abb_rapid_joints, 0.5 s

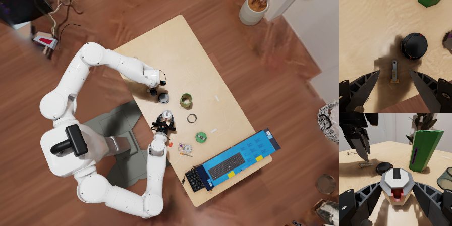R joints -32 -43 -11 -99 66 -1 -11, 450 0 45, 56 67 -49, 76 -65 0, 60. L joints -4 -52 34 -83 -131 54 27, 448 197 53, 0 0 -100, -40 -92 0, 71. Camera 388 -162 1407, 6 12 -99, 90 -43 0
T_ROB_R: MoveAbsJ [-32.4,-42.6,-11.4,-99.0,65.6,-0.6,-11.1], vmax, fine, tool0;
T_ROB_R: g_MoveTo 60.0;
T_ROB_L: MoveAbsJ [-4.2,-51.9,33.8,-83.0,-130.6,54.5,27.3], vmax, fine, tool0;
T_ROB_L: g_MoveTo 70.9;

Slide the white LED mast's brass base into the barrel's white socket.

T_ROB_R: MoveAbsJ [-32.7,-42.9,-11.5,-98.6,65.5,-0.9,-11.0], vmax, fine, tool0;
T_ROB_R: g_MoveTo 45.6;
T_ROB_L: g_MoveTo 31.1;
